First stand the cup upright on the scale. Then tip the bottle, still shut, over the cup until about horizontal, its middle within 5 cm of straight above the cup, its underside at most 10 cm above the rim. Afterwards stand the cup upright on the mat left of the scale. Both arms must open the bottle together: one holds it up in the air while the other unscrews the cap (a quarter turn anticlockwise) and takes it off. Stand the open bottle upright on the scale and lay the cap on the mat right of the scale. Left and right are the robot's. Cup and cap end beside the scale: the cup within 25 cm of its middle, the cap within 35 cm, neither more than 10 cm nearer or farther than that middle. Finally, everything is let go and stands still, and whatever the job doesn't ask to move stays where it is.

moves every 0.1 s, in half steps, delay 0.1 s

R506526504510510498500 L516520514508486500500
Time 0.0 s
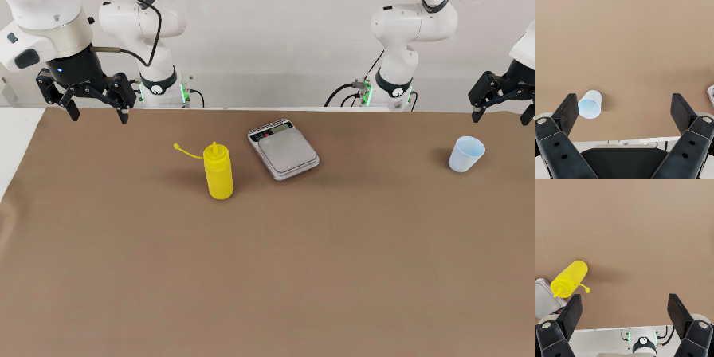C554 R425630376500600503400499506088e412583490 L611633379500600503400500508088e612584495

R514550510522520496500 L533540531516474500500
R514548508520518496500 L531540529514474500500
R520558508524522494500 L539548533518470502500
R524562508528526493500 L539554539520464502500
R528566512532532491500 L543560547524458504500
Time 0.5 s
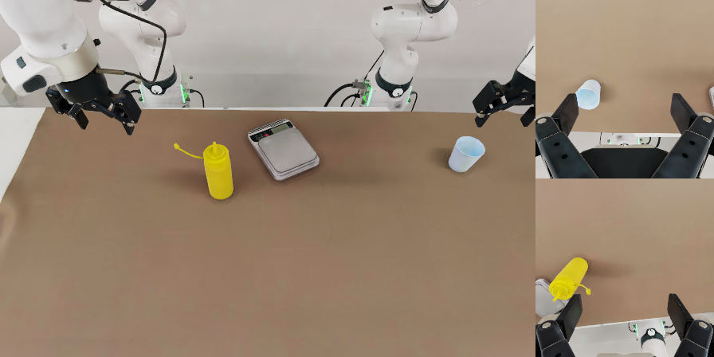C554 R426639378501599513401499516088e412585486 L617639383500599510400501496088e613584495

R530570511534534489500 L545564549524454506500
R528570506534534487500 L543566549524454508500
R528570506534534485500 L543566549524454510500
R526570506534534485500 L541564551524454512500
R524568506534534483500 L539564551524454512500
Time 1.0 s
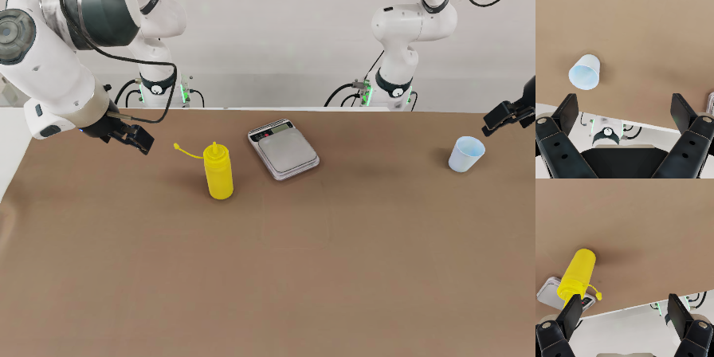C554 R431654381511594532406499535088e412589477 L627650391494597524405501470088e615584493

R524566508534534483500 L539564549524452514500
R524566508532534481500 L537564549524452514500
R526566508532536479500 L537564549524452516500
R526568510530536479500 L537562547522454516500
R526570516530536477500 L537562547522454518500
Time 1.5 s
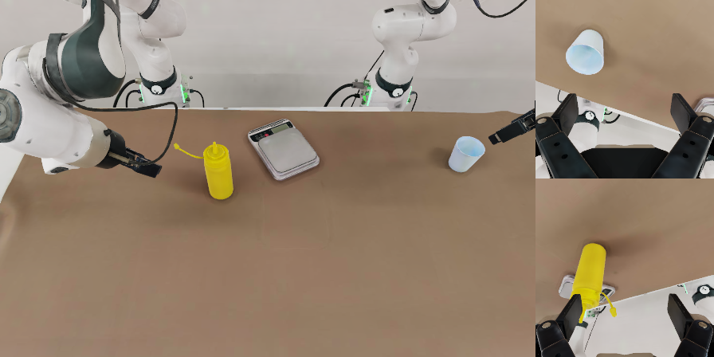C554 R435669382529584546416499554088e410594468 L636662400479592533416500446088e619585491

R526570518530534475500 L537562547520454518500
R528570518528534475500 L535560545520454520500
R530568517526534474500 L533558543518454520500
R532566515522536474500 L531558543518454520500
R536564515522536474500 L531558541516456520500
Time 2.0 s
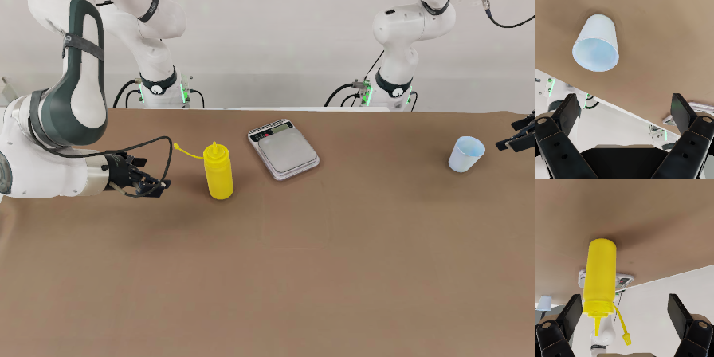C554 R440683385550569553428499569088e407599462 L646674409460584536433500425088e623587488

R538562517520536474500 L529560539516456522500
R540560519520536472500 L529562537514456522500
R544554521518534472500 L525562534512456522500
R544544521516532474500 L521560528510460520500
R542534519512526478500 L516554522508464516500
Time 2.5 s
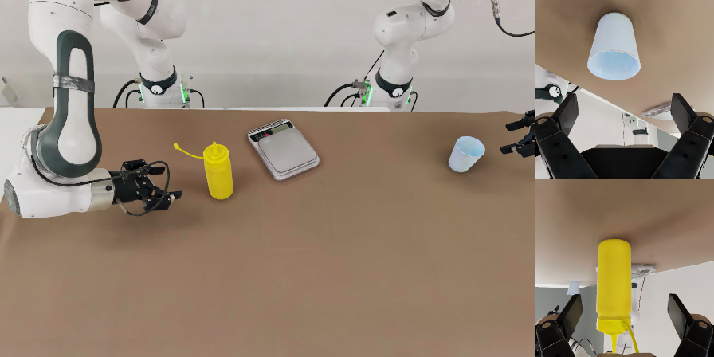C554 R447695388570552549443499582088e405601459 L653685417441575530454499411088e628589485

R534522515508520482500 L510542512506472512500
R532512513504516484500 L502536506504476508500
R530504511502514486500 L496532500504480506500
R528502510500514486500 L494530498502482506500
R526500508500512488500 L494526498502484506500
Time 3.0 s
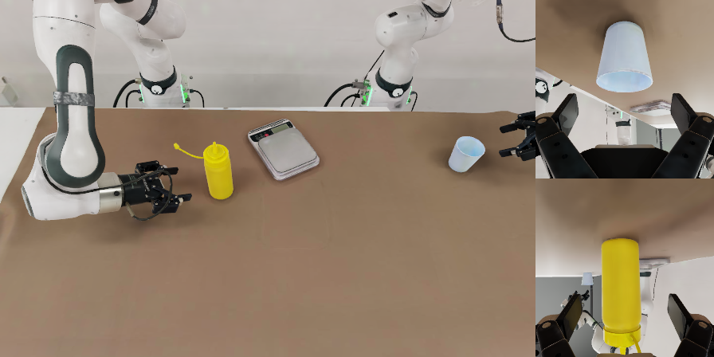C554 R453700391579543544452497588088e404602458 L655692421432569525466500406088e632590483

R524498510498510490500 L496526498502484504500
R520496508498510490500 L496524498500486504500
R520494508498510492500 L494522496500486504500
R520492508498508492500 L492522496500488504500
R514490508496508494500 L492516494500490502500
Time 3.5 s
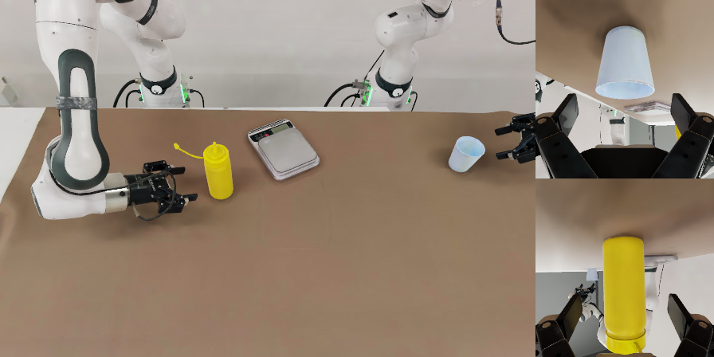C554 R456701393582539542455497589088e405602458 L655696422430567522470500405088e633591483

R510490506496506494500 L494512494500492502500
R506488504494506496500 L496508492500492500500
R504488504494506496500 L496506492500492500500
R504486502494506496500 L496506490500492500500
R504486504496504496500 L496506492500492500500
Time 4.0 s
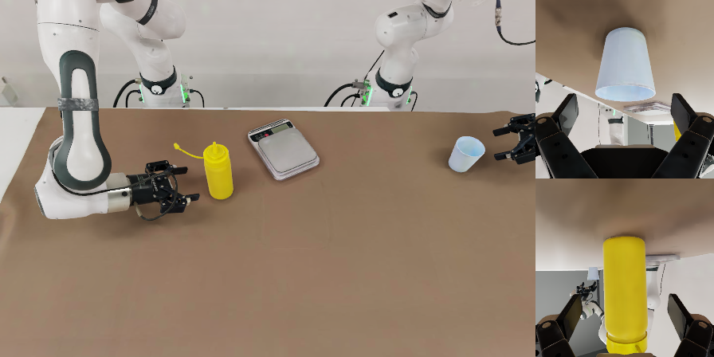C554 R457701393583538541456497590088e405602458 L654697422429567522471500404088e633591483

R502488506496504496500 L498506494500494500500
R502490504 L498504496
R500494502
hold
hold
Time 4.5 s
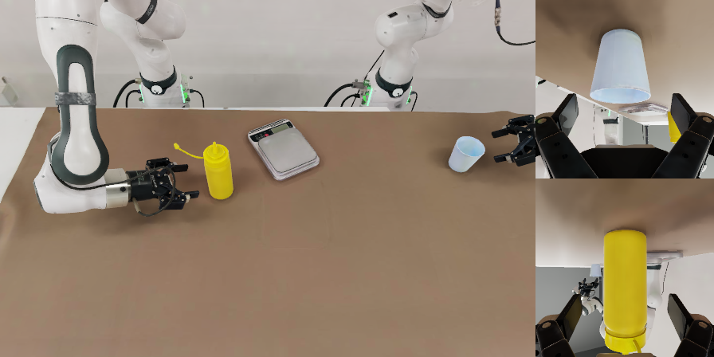C554 R458699394584537539458500591088e404600460 L654698421428567520474500403088e633591483

R502504498
R502504498
R500504498
R500504498
R500504498
R500504498
R500504498
R526514508 L482516508
R552522521 L464534515
R562528527 L454542519
R573532537 L440548523
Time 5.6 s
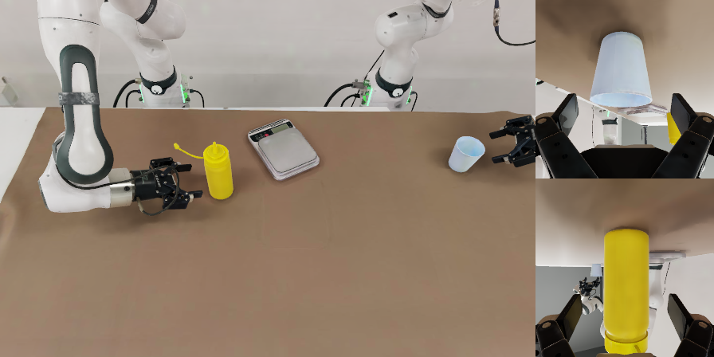C554 R461701395585537538459500591088e405600461 L653700422428567519475501403088e633591483

R577532539 L432548523
R559522533 L442534519
R544516527 L452522517494504500500
R530508519 L462510515494504500500
R516502510 L472500511492504498500
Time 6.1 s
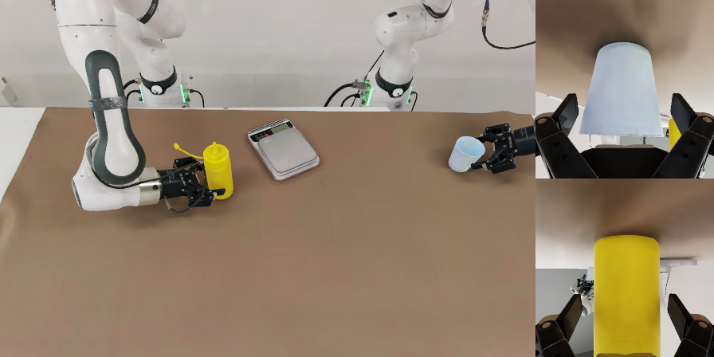C554 R473706400584536539458499591088e409600460 L644710425427566520476503403088e632591482

R508498508 L480494510492504498500
R504496504 L482490506492506498500
R502494504 L484488506492506500500
R502494504498500502460 L486488504492506500460
R502494504498500502460 L486490504492506500460
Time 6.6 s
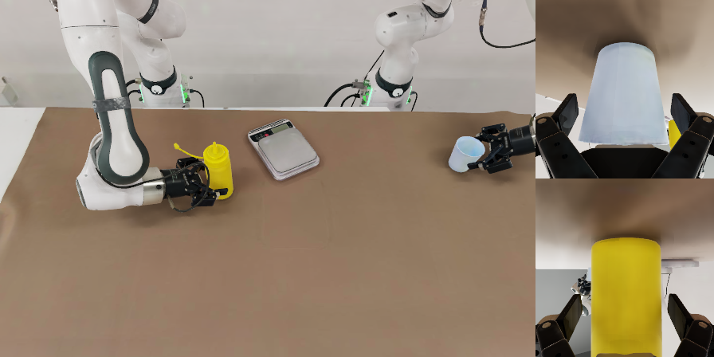C554 R474707401585536539458499591088e409600461 L643711426427566520476503403088e631590483

R502494504498500502460 L488490504494504498460
R502494504500500502460 L490492504496502498460
R502494504500500502460 L496494504498502500460
R500496502500500500460 L500498502498502500460
R498496500500500500460 L504502502
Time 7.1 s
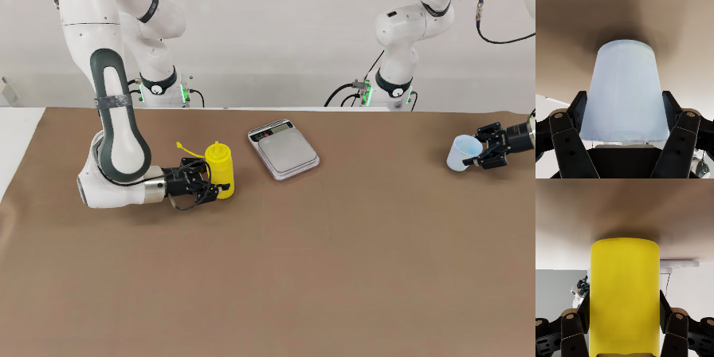C554 R475707402584537539458500591064e410599461 L641709426428567519474500403072e629589485

L506504500
L504504500
L504502500
L504502500
R506480504 L502486500
R510458506 L498468500
R516424512 L492440500
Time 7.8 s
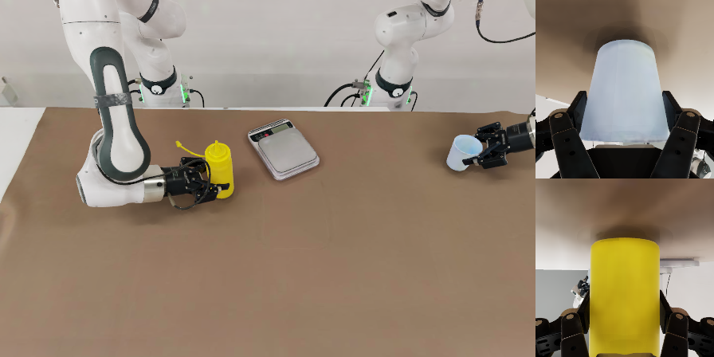C554 R475706401584537539458500591064e410598463 L641709426428567519474499403072e629589486

R522396518 L486412502
R520394520 L484404504
R518404522 L486408506506498498490
R512438518 L492436508508498498490
R506470514 L496462510510500498490
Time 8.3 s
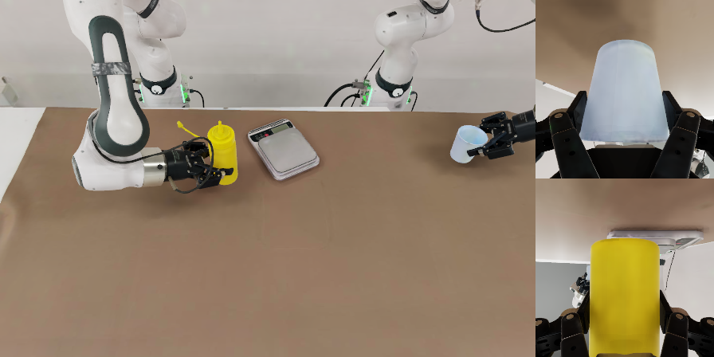C554 R478690403584538538458502591064e411592471 L639697425428567516474495403072e627586492

R502492510 L498482510510502498490
R502500506506500500490 L500492512512502498490
R502502502506500500490 L500492512512502498490
R502500500 L502492512510502498490
L502494508508502498490
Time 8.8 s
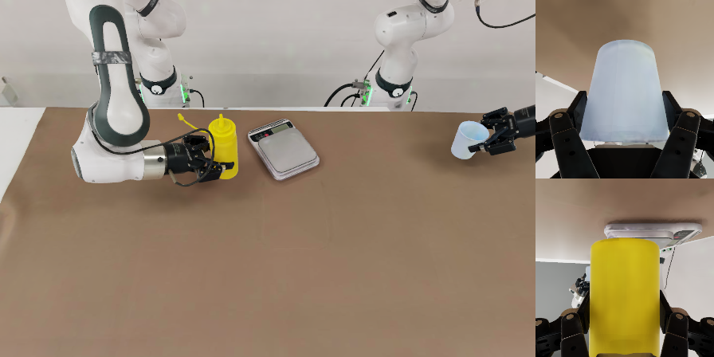C554 R479688404584538538458501591064e411590474 L638695426427567517474497403072e626585494

L504494502
L504494498
R498498496 L504496498
R496500496
R498500496
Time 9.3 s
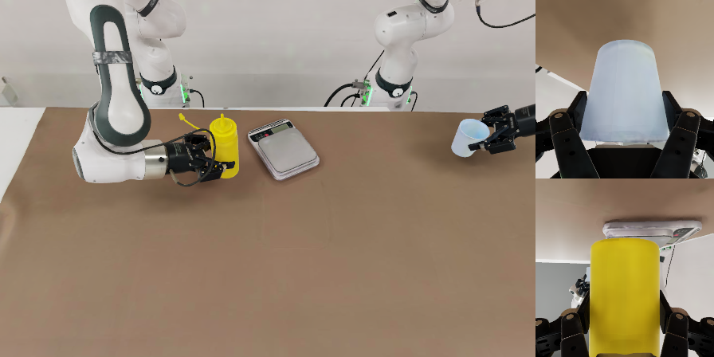C554 R479687405584538539458500591064e411590474 L638694426428567519474500404072e626585494

R498502496
R500502496
R502502496
hold
hold
hold
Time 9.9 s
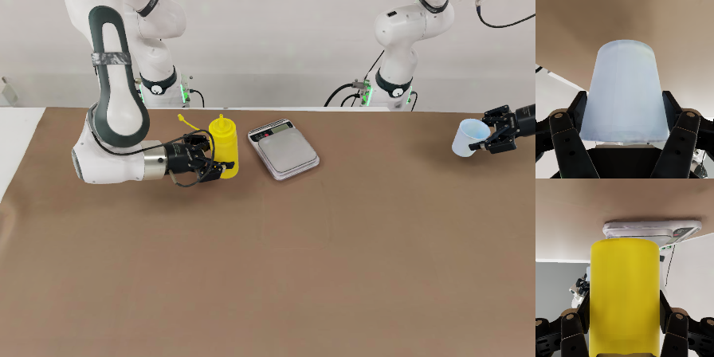C554 R479688405584537539458499591064e411590473 L638694426428567519474500403072e626585494

hold
hold
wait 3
R502494506 L474502502
R506488510500496500490 L448502501500504500490
R512478514502496500490 L420502505
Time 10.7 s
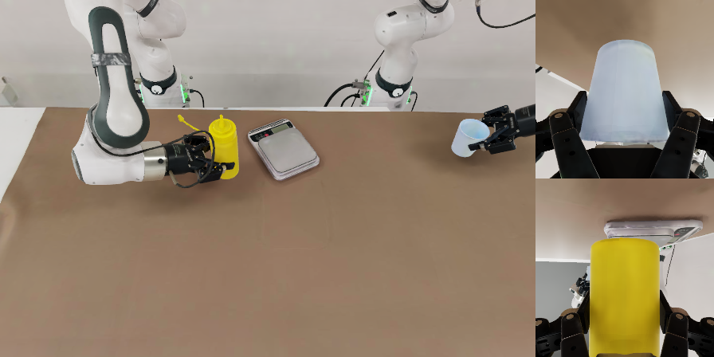C554 R479687404584537539458500591064e411591473 L638694427428567520473500404072e625585494

R516472518502494502490 L400498504500506500490
R518468520502494504490 L394494504
R520464524504494506490 L390490502494500498490
R521462528506494508490 L390488502492498498490
R523460534510496510490 L388486504492498498490
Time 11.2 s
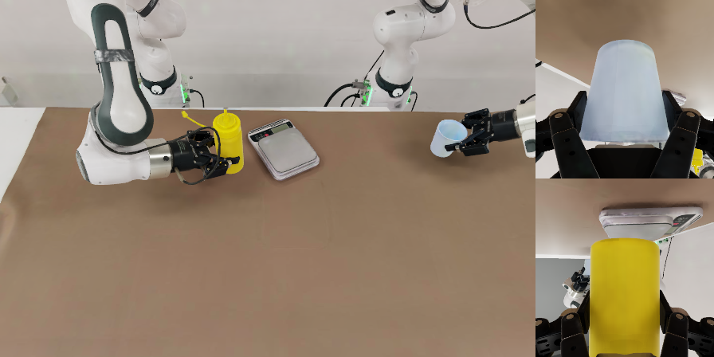C554 R483683406583534543455497589064e411591473 L622695427430565528465503406072e622584495

R525462536512496512490 L388488506492496498490
R523464536512496514490 L394488506492496498490
R521470534512498514490 L394490506492496498490
R519474534514500516490 L394490506492496498490
R515478532512500516490 L398490504492496498490
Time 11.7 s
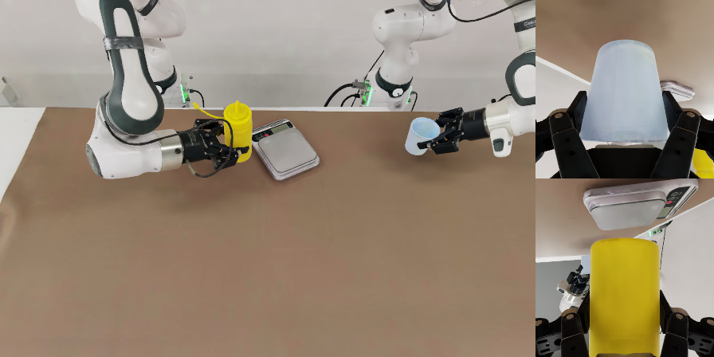C554 R488677410581534548454487588064e413589476 L604695428431565532460503408072e618583500

R513480532512500516490 L396492506492496498490
R513482532512500516490 L396492506492496498490
R511484530512500514490 L400492506492496498490
R511486530512500516490 L400490506494496498490
R511486530514502516490 L398490506494496498490
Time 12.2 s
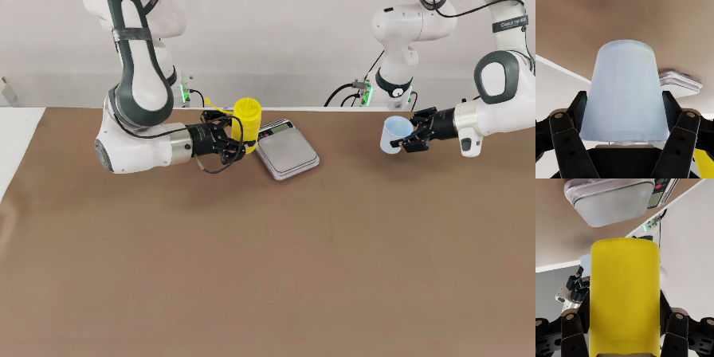C554 R492674414579534551455475586064e414588477 L587694429433565534456502410072e615582503

R509488528512502516490 L402490506494496498490
R511488528512502516490 L400492506494496498490
R511488528512502516490 L400492506494498498490
R509488528512502514490 L406492506494496498490
R509488528512502516490 L404492506494496498490
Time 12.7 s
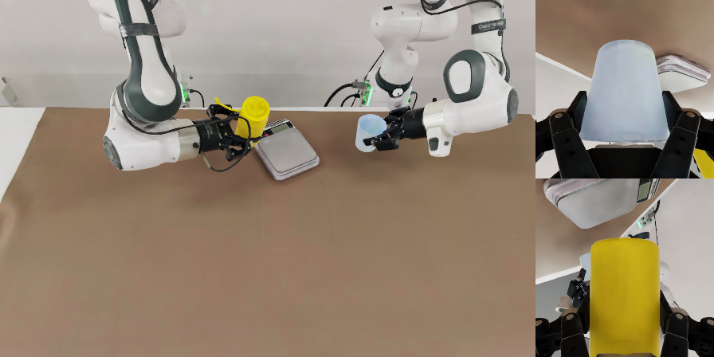C554 R495673416578534553459463583064e415588478 L569694430435566538452502412072e612582504

R510488526512502516490 L402492504494496500490
R510490526512502516490 L406492504494496500490
R510490526512504516490 L404492502494496500490
R510490526512504516490 L402492500494498500490
R510490524510504514490 L404492496
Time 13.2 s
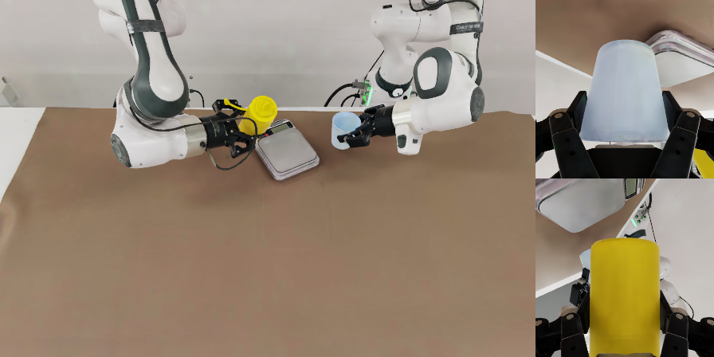C554 R498672419576534556463452580064e416588479 L552694433436566540448501414072e609582504

R510490524510504514490 L402492494496498500490
R510492524512504516490 L398494490
R510492524512504516490 L400498488498498500490
R510492524512504516490 L396502486500498500490
R510492524512504516490 L392504486500500502490
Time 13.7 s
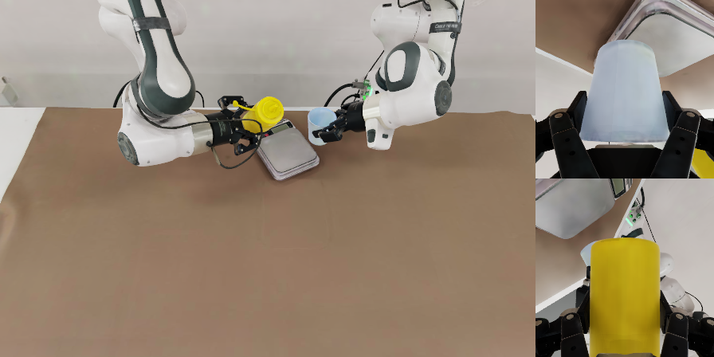C554 R500671421575534557468442575064e416588479 L536692435439567541445500417072e606582504

R510492524512506516490 L390504486
R512492524512506516490 L396510484500498502490
R514492524512506516490 L402516486500498502490
R516492526514506518490 L422530485
R517492528516508520490 L440542483
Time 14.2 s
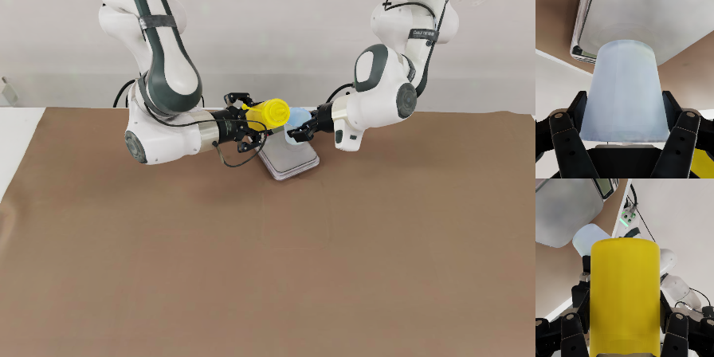C554 R503671424573534559475432569064e417587480 L520694436441568544441501420072e603584497

R517492528518510522490 L464546481500494504490
R517494528520510522490 L480542482500492504490
R520494526520510522490 L484526482500494504490
R520496526518510522490 L486512484498494506490
R520496526518512522490 L484502484496494506516
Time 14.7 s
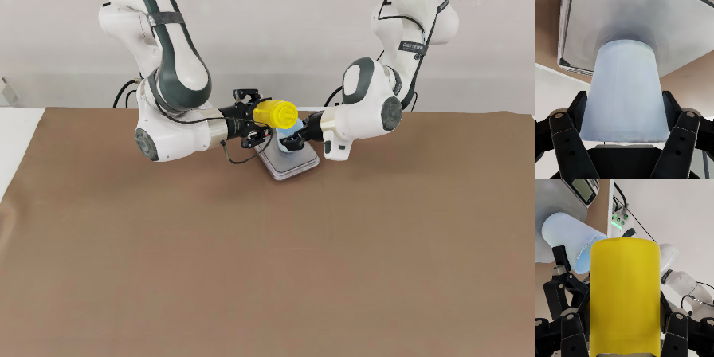C554 R506670427571534562486421559064e418587480 L516702436442568545441503419072e601586491

R522496524518512524490 L486498484494494506516
R522496524518512524490 L490490480494494506516
R522496522518514524490 L496486478494494506512
R522498522518514522490 L510474474496496506500
R522498520516514522490 L523466470496496506500
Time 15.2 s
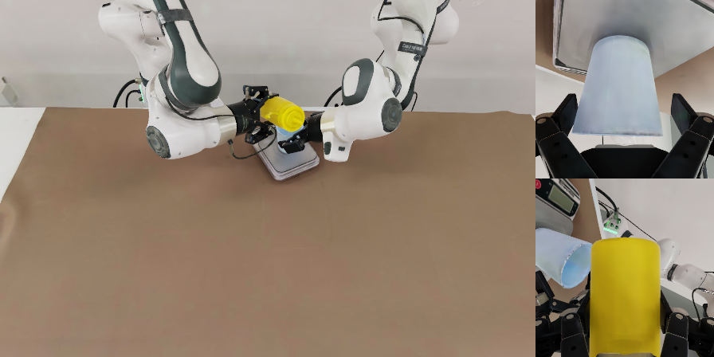C554 R509670431569534564499412547064e419587481 L515701434441568544441502419088e601586490

R522498520516514522490 L543448463498496504500
R524498520516514522490 L557432459
R520498516510512516490 L555438469
R518498516510512516490 L558438473
R516498514508512514490 L554444481
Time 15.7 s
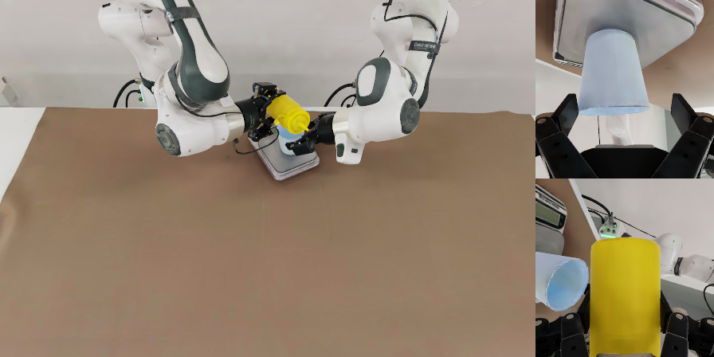C554 R512670434567534566512407536064e420587481 L520694427438566543443500418088e602586491

R516498514508512514490 L552448483
R516498514506510512490 L550452485
R514498512506510512490 L546458489
R512498510504510510490 L540464493
R510498508502510508490 L534470497
